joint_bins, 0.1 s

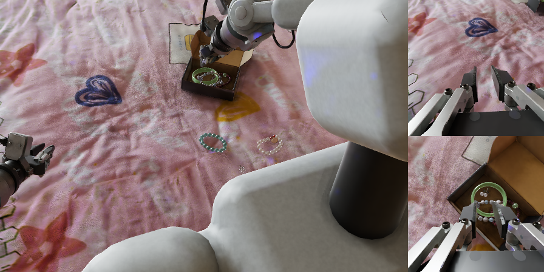R joints 26 64 -83 75 133 -27 34, 656 -54 93, 40 17 -90, 21 -97 -9, 25. L joints -17 -1 83 -98 -72 0 17, 498 387 134, 68 -39 -62, -51 -86 0, 19. Camera -133 220 1021, 51 -17 -84, -33 -94 -1

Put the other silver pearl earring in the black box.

130 124 125 139 130 134 132 65 128 128 128 128 128 128 128 54
